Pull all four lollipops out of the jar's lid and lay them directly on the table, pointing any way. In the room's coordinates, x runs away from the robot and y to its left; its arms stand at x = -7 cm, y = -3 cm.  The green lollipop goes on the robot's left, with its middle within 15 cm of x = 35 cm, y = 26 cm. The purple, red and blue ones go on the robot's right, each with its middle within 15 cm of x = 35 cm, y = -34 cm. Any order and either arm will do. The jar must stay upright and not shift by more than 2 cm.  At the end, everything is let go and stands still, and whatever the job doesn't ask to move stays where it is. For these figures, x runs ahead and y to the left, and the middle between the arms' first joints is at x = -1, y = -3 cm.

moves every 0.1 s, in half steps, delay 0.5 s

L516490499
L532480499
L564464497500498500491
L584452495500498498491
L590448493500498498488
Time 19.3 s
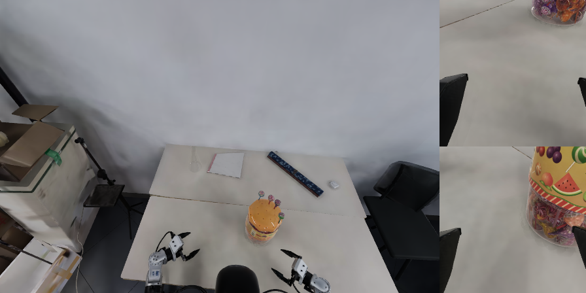C547 R562739313424523561561492579081e580727242 L473746334583522551553497415081e442734264

L584454493498500498492
L578458494
L576462494496500498492
L578464492496498498492
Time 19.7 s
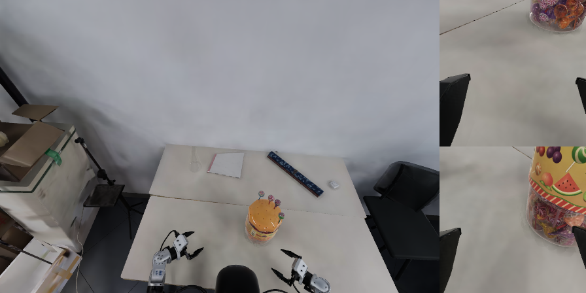C547 R562739313424523561561492579081e580727242 L482741335582523553554499416073e442734265

L576468492
L575470490494500502492
L576472492494500502493
L575474490494500502500
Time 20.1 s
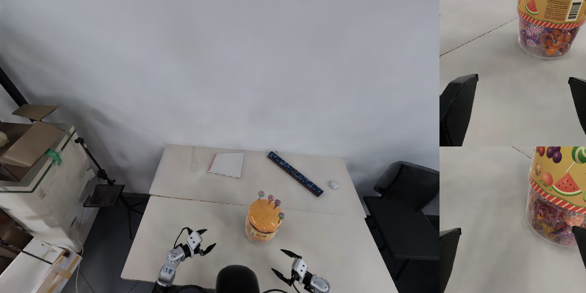C547 R562739313424523561561492579081e580727242 L495732335581522554555500417063e444735271

L574478492494500504492e562490573
L572478494494500506492e568482571
L574478492494500504495
L576478492494500504492
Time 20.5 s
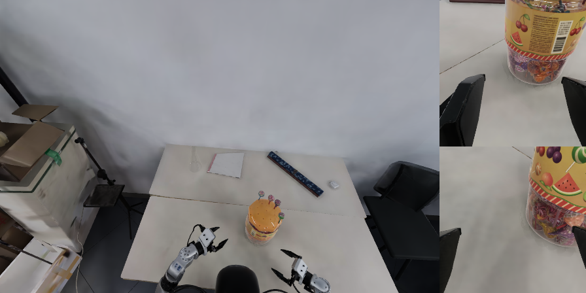C547 R562739313424523561561492579081e580727242 L509723335581521555557500418052e451736283

L574478496494500506493e576470544
L572478498497500508500e557462538
L576476498496502504492
L582470498496502502492
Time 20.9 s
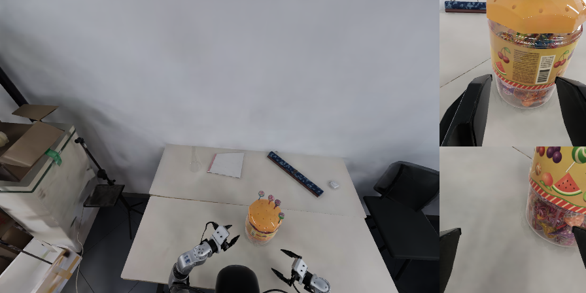C547 R562739313424523561561492579081e580727242 L522716335580521557558499419045e463734296

L578470500498500502495
L550482500e518466519
L541486505500498504493e504466520
L544484503500500502494
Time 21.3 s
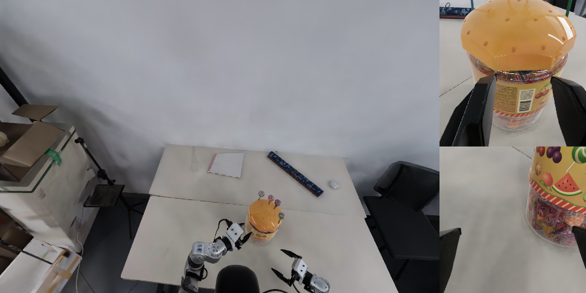C547 R562739313424523561561492579081e580727242 L534711335578523558560500420035e477729303

L554478494
L542482501
L532484503
L522490502
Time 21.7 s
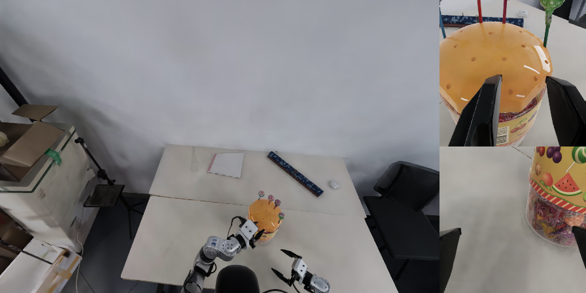C547 R562739313424523561561492579081e580727242 L543706337577524560561501421028e484723306

L520490500502498502500e505482508
L518488501e503480508
L522488496
L522492496
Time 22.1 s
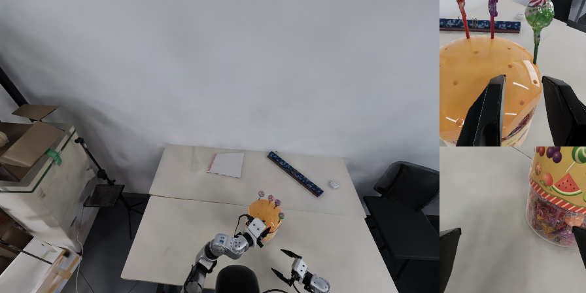C547 R562739313424523561561492579081e580727242 L550703336578524558560499420025e486719308

L520488498
L518488499
L512490499
L508492497
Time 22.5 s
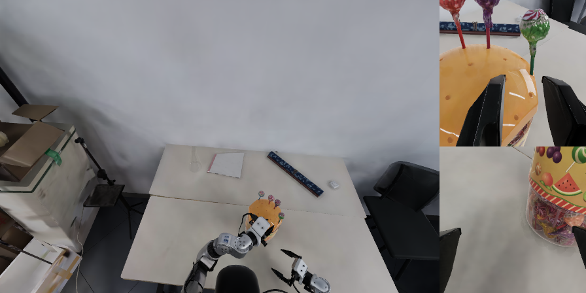C547 R562739313424523561561492579081e580727242 L553702337577524559561500421025e488716309

L506492498
L506492498
L506492498
L504494500
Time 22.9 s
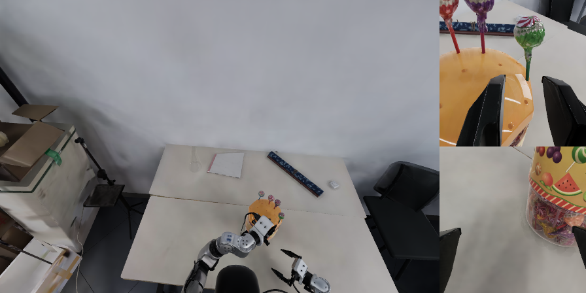C547 R562739313424523561561492579081e580727242 L555702337577525559561500421025e489715309

hold
hold
hold
hold
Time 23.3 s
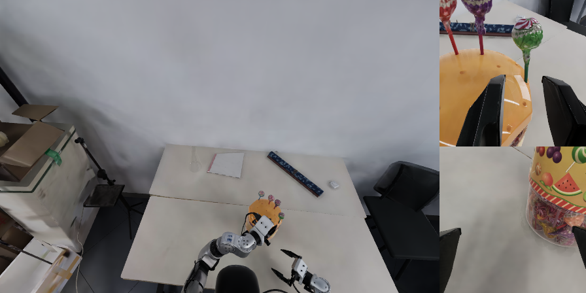C547 R562739313424523561561492579081e580727242 L556701337577525559561500421025e489714309

L512508505500500500495
L523514510500500500495
L536520519500498500494
L542522527
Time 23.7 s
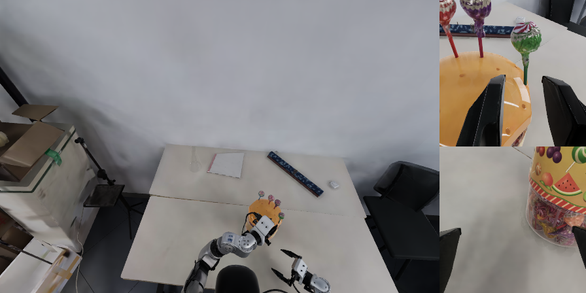C547 R562739313424523561561492579081e580727242 L556701337577524559561501421025e490714309

L538520529
L530514528
L518508519
L511502511
L504500506500500498483
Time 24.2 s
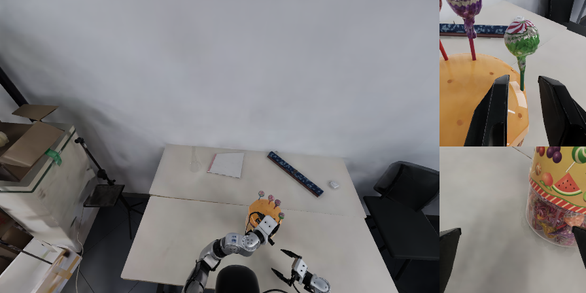C547 R562739313424523561561492579081e580727242 L562704339577525559561500420018e491714309

L502498502500500498483
L500498500500500498495
hold
hold
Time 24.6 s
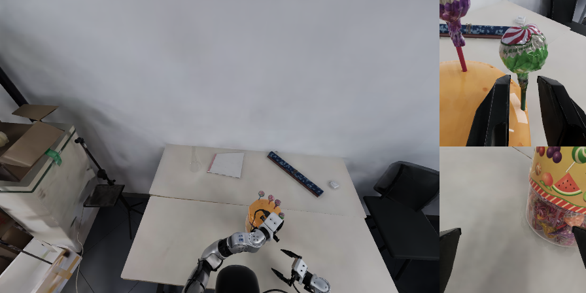C547 R562739313424523561561492579081e580727242 L565706343576525560561501421018e493712309

hold
L500492500
L500486500
L500476500
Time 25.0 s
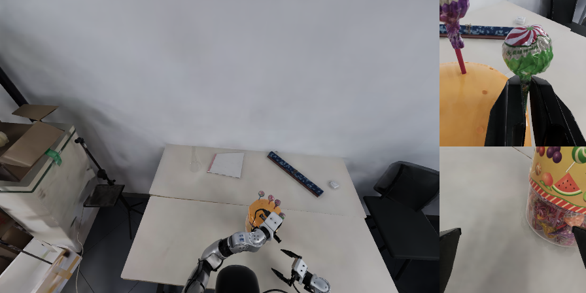C547 R562739313424523561561492579081e580727242 L566706343577524559561500421004e493712309

L500470500
L498466500
L498464498
L500480498
L500494498
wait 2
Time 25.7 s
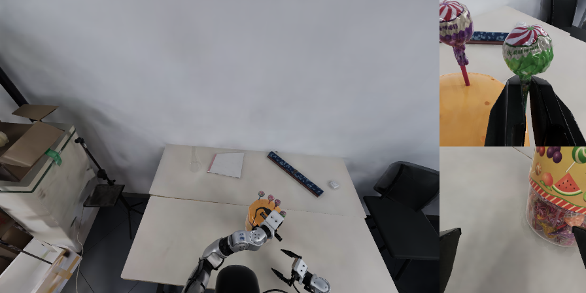C547 R562739313424523561561492579081e580727242 L566700344577523560562501421004e494709309

hold
L479498492500506506497
L459496483503510512497
L438498475505516518497
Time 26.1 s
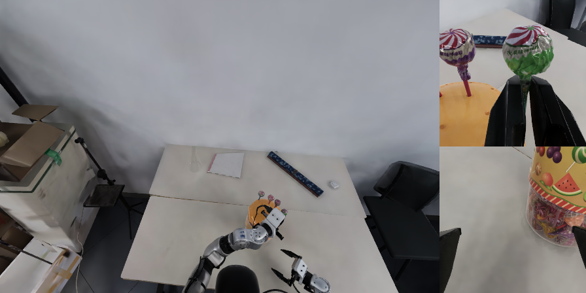C547 R562739313424523561561492579081e580727242 L566698343577523560561500421004e495707309

L428508474502516520497
L424512474502516522497
L424518474498514522497
L422522480496512522497e433486511
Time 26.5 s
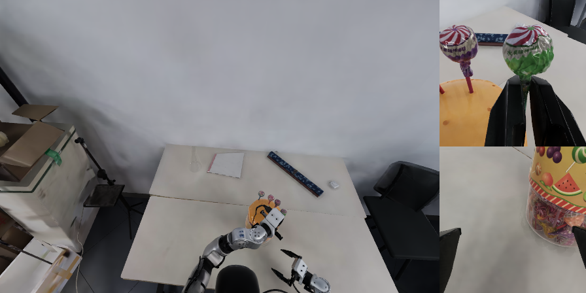C547 R562739313424523561561492579081e580727242 L563697342577525558560503420004e493707310

L420526482494512521497e421482510
L443522484495510516497
L454526478491510515497
L443536488489506519497
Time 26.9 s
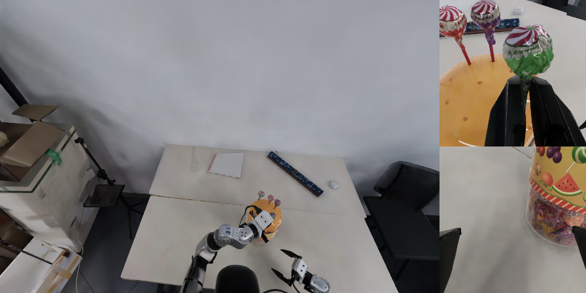C547 R562739313424523561561492579081e580727242 L550699339578534553552511415004e484706313

L425540494488504521497e417474489
L445530492489504515497e425470486
R500492504500504502495 L447530494489502515497
R501482510500506502495 L453536490485504515497
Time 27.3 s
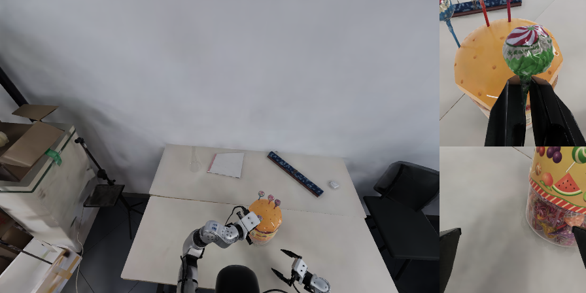C547 R562739313424523561561492579081e580727242 L538702337576543548547514413004e472703314

R503474512500510504500 L430540502485498519497
R505480510500508502500 L446534498487498515497e456484479
R505474514502510504492 L446534502487498513497e456484477
R506466520502512504492 L440538507487494515497
